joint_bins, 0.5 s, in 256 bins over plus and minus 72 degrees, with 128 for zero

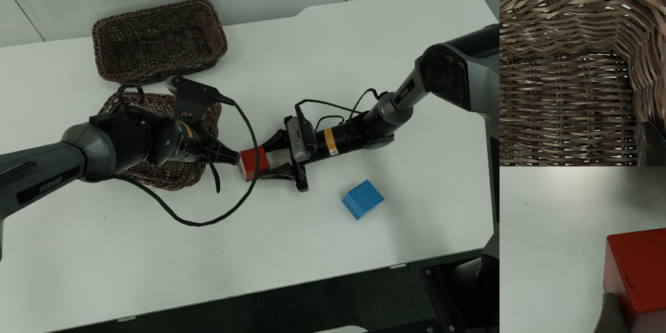R joints 13 140 -55 -76 -62 8, 312 -37 26, 8 91 -40, 100 -8 0, 52. L joints -36 101 -53 -1 19 -4, 316 73 131, 35 -28 -90, -54 -84 5, 13. Camera 7 56 689, 41 -9 -91, -20 -98 0

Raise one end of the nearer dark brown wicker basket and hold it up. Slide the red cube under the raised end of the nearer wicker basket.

128 128 128 128 128 128 31 135 125 126 112 135 146 0
